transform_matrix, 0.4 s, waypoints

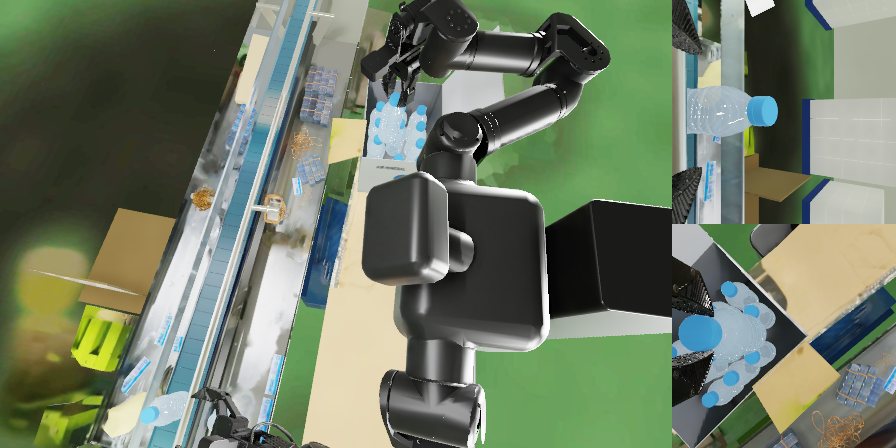R 91 -489 452, -1 0 -100, 74 -68 0, 32. L 486 356 353, 92 -5 -39, -6 -100 0, 95. Camera 161 167 1242, 5 -33 -94, -99 -14 0
right matrix: 0.677 0.736 -0.005 0.091 0.736 -0.677 0.002 -0.489 -0.002 -0.005 -1.000 0.452; gripper: 0.032
left matrix: 0.390 -0.058 0.919 0.486 -0.020 -0.998 -0.055 0.356 0.920 0.003 -0.391 0.353; gripper: 0.095

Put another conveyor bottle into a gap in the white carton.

right matrix: 0.677 0.736 -0.006 0.094 0.736 -0.677 0.001 -0.486 -0.003 -0.005 -1.000 0.434; gripper: 0.000
left matrix: 0.393 -0.056 0.918 0.504 -0.018 -0.998 -0.054 0.355 0.920 0.004 -0.393 0.342
